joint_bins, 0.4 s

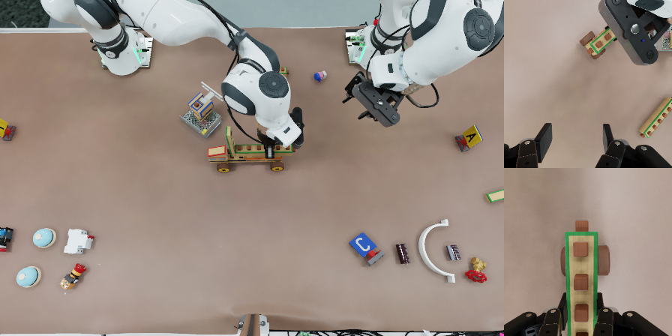R joints 44 46 12 -74 -10 120 -33, 448 70 113, 1 0 -100, 100 2 1, 32. L joints -16 -15 -4 -132 -22 113 30, 407 304 305, -15 -31 -94, -62 -71 33, 59. Camera 861 37 1038, -35 -2 -94, -1 100 -2

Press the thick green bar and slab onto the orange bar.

128 129 128 131 128 126 128 0 128 128 128 128 128 128 128 171
